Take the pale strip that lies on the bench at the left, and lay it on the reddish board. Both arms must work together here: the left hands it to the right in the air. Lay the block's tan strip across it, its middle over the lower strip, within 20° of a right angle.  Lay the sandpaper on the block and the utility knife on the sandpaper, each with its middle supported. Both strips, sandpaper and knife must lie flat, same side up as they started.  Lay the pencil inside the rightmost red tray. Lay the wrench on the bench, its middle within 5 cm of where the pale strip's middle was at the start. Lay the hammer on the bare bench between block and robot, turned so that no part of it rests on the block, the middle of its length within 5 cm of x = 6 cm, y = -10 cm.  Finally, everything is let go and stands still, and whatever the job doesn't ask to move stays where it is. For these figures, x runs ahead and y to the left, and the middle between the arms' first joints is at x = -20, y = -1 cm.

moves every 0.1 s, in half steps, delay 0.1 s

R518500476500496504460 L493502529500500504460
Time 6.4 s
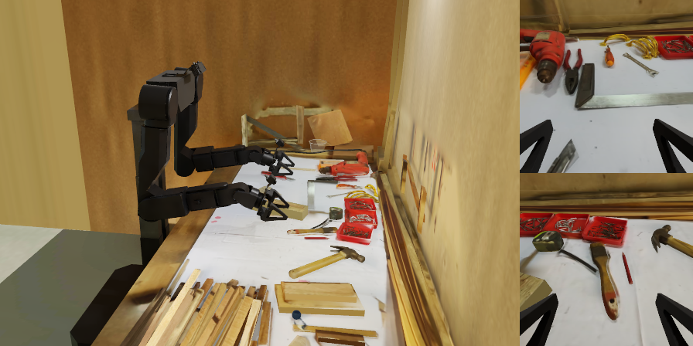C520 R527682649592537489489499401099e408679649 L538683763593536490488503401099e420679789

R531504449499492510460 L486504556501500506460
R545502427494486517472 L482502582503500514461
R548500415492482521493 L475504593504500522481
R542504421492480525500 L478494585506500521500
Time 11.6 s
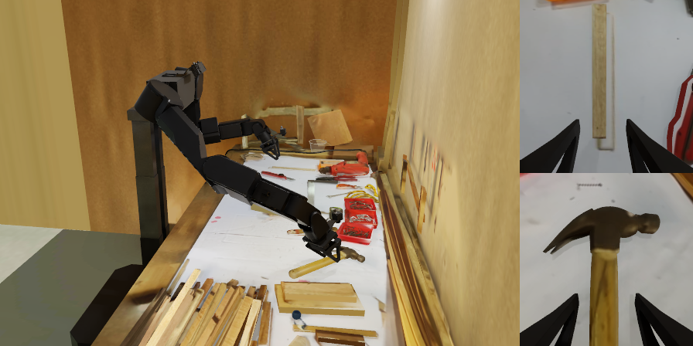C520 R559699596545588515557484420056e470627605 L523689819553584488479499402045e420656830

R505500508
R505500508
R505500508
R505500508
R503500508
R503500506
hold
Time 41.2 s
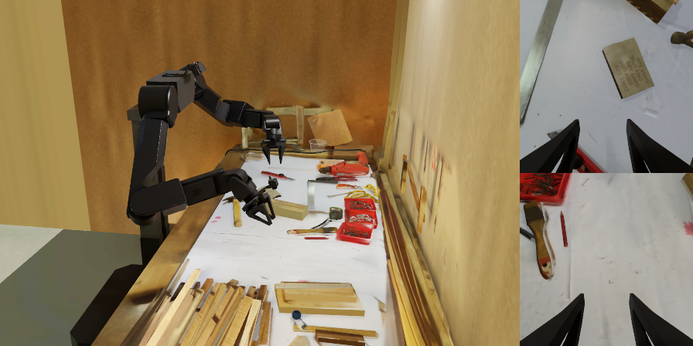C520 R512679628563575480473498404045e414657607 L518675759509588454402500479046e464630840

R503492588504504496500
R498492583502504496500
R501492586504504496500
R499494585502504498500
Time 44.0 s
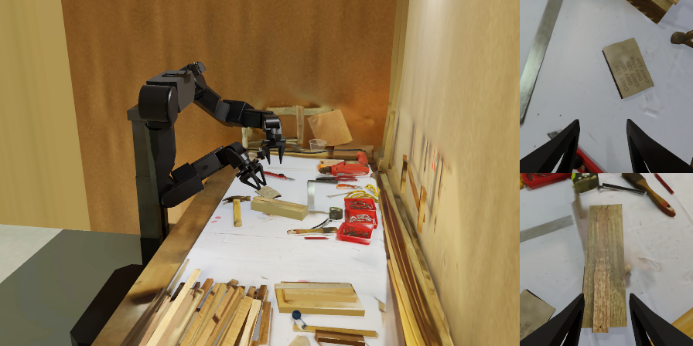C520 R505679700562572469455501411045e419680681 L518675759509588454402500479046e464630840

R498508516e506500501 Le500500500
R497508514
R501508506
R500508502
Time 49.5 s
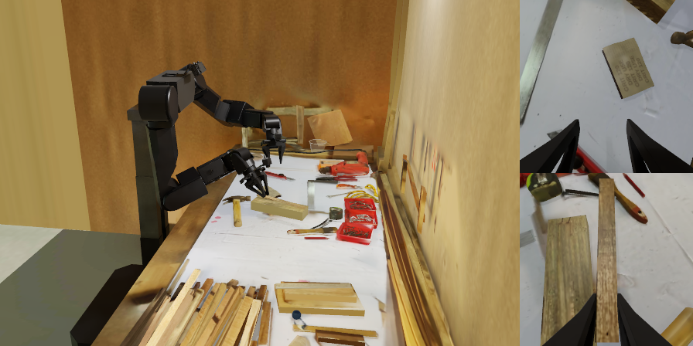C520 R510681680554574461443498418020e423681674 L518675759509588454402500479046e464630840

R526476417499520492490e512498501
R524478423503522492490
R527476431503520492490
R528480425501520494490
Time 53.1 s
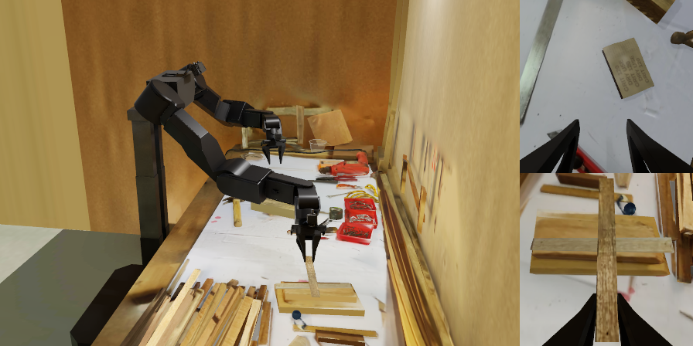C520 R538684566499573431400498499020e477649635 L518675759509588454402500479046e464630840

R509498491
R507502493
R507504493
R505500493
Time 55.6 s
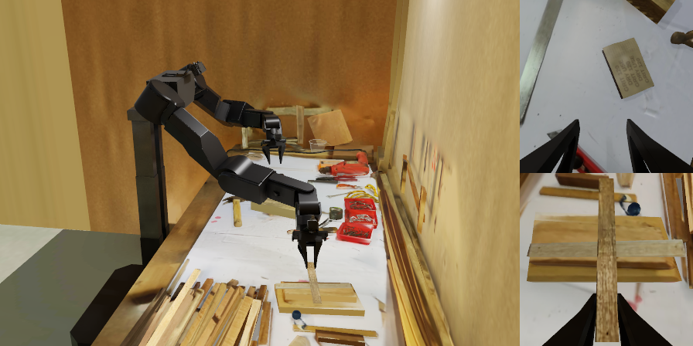C520 R539688564500572430400500500020e478647634 L518675759509588454402500479046e464630840

R501512506
R502506504
R500506504
R500506504
R500506504
R500506504
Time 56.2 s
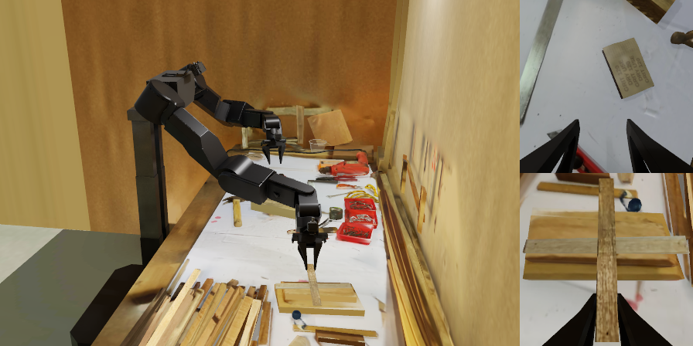C520 R539689564500572431400500500020e478647634 L518675759509588454402500479046e464630840

R500504502
hold
hold
hold
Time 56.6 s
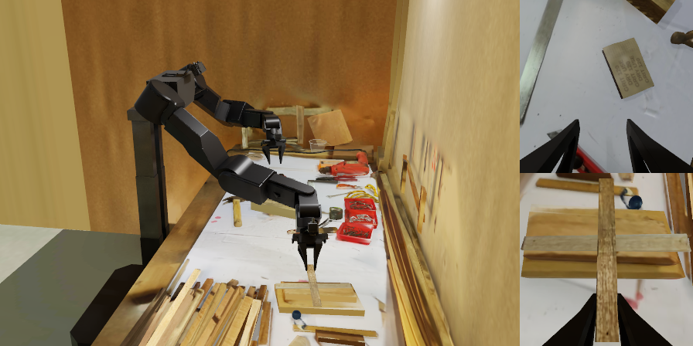C520 R539690564500572431400499500020e478647634 L518675759509588454402500479046e464630840

R500500500500500500518
R500500500500500500518
R500500500500500500516
hold
hold
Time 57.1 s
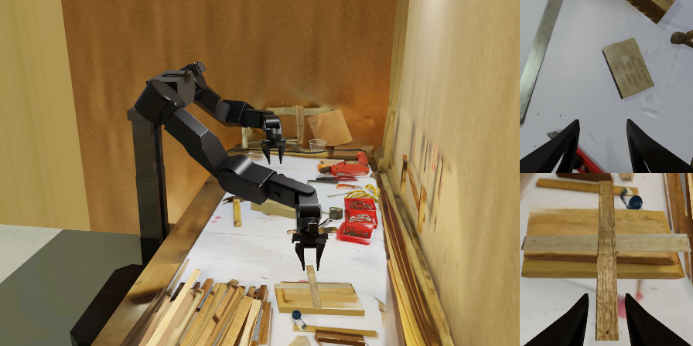C520 R539690564500572431400499500036e478647634 L518675759509588454402500479046e464631840

hold
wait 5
R500474500 L491514475500494500540
R500448502 L481526450502486500540
R505432512492492499500 L467532431500480502530
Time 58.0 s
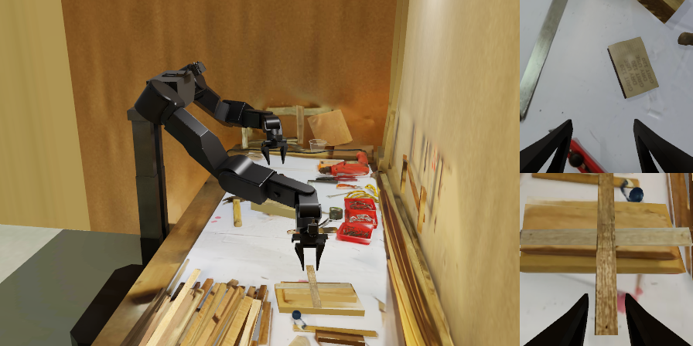C520 R539687565499576435400499500036e477648635 L519678759514590458404501471080e463634838

R510440535490482497500 L463524417496474500511
R506472556492470499500 L464524423500470500500
R510496575494458501500 L462524421498470502500
R507496570494458499500 L461520416494488501500
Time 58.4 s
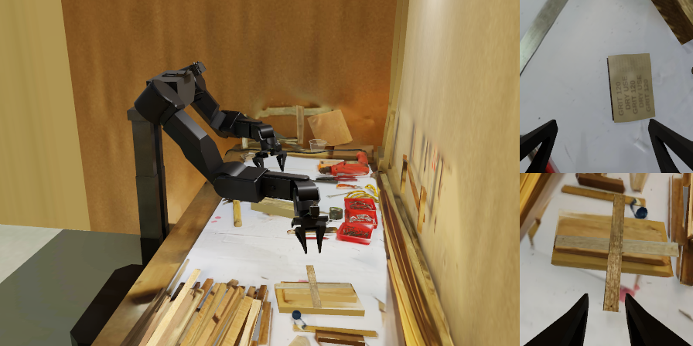C520 R541679573512575435402500481036e472654637 L515684747524591465415502447090e462645831

R504488560492460497500 L460524422e512538457
R506488558494460497500 L477516454e516510478
R507496566496458498500 L492502479
R505500564498462500500 L505490489
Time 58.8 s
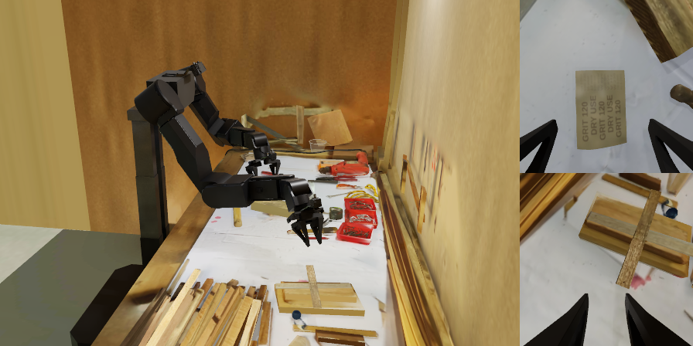C520 R544677584533573440412500452036e461663639 L509689738522591464415499447090e461651825

R502500556498468498500 L507488489
R500500544496474498500 L507488489
R497502532496484500500 L507488489e520486502
R497506532498488500500 L505490491e520484502
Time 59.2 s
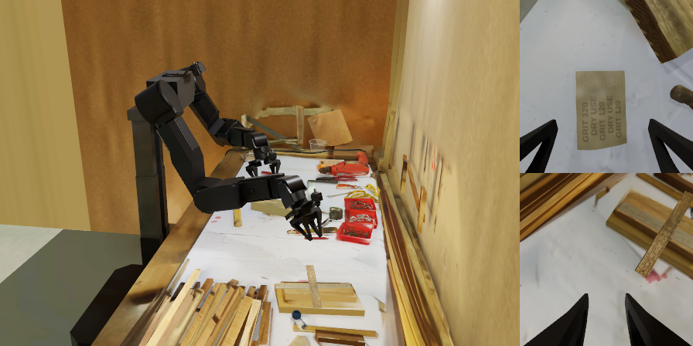C520 R545677590541573445420500440036e456666639 L510688737523590463415500447090e462651825

R499506530500488500500 L500494498
R497508530500488502500
R495510531498490502500 L498502504
R497508530498490500500
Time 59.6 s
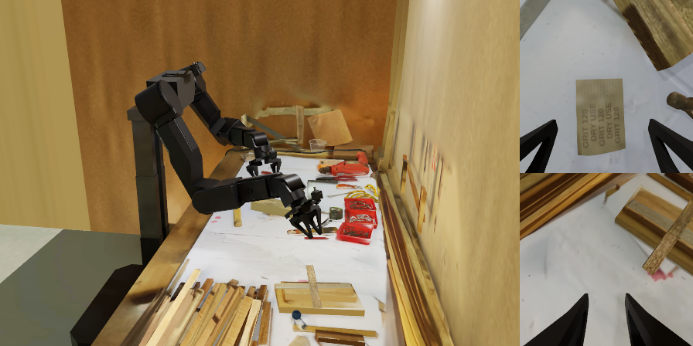C520 R545676593545573448423501436036e455667640 L510687736523590462414500448090e464650825

R497510530498488500500 L500502504
R496510524498490502500 Le513486507
R494510521 Le513486505
R496508517 L504498504
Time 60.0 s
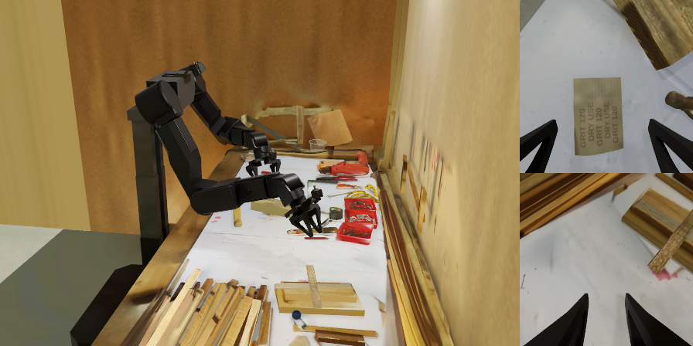C520 R546676595547572449426501433036e454668640 L510688737522590463414500448090e465649826

R494510517
R494510517
R494510517
R495508509
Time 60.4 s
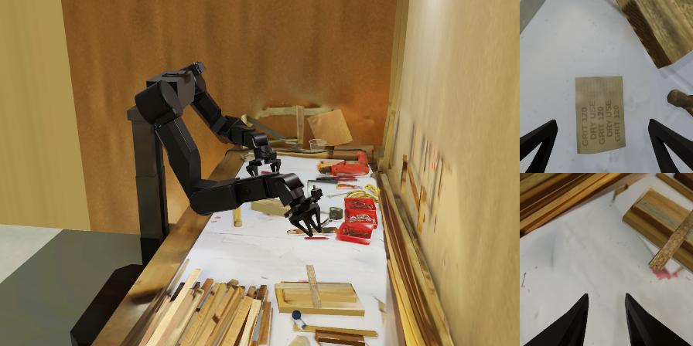C520 R545677595547572449427500432036e453668640 L510688737523590463414500448090e465648826

R499502506
R501500506
R500502504
R500504504
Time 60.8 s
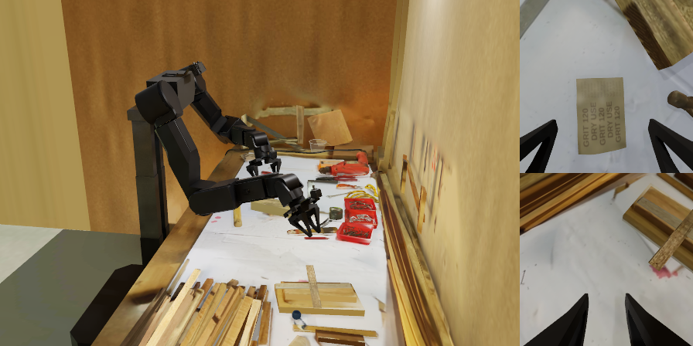C520 R545677596547572449427500432036e452669640 L510687736523590462414500448090e466648826

R500504504
hold
hold
hold
hold
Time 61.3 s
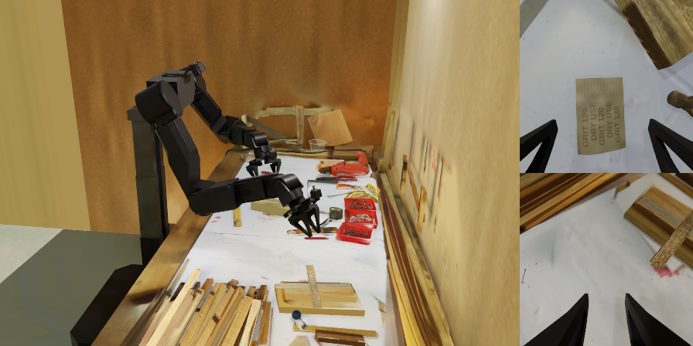C520 R545677596547572450427500432036e452669640 L510687736523590462414500448090e466648826

hold
L500520500500496502500
L502536502
L500548502502496502500
L498548504504494502500
L490546503503496506500
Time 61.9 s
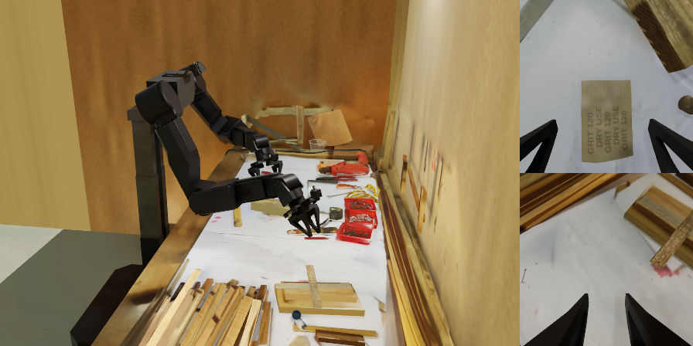C520 R545677596547572450427500432036e452669640 L513691737526589463416502446090e465648826

L488540497
L491534495
L489534493
L487534493
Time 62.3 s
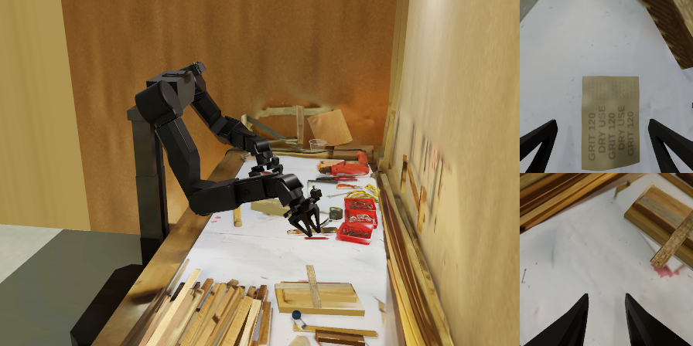C520 R545677596547572450427500432036e452669640 L513695738525590463416501445090e465649825

L487534495
L487530495
L487524495
L487520493
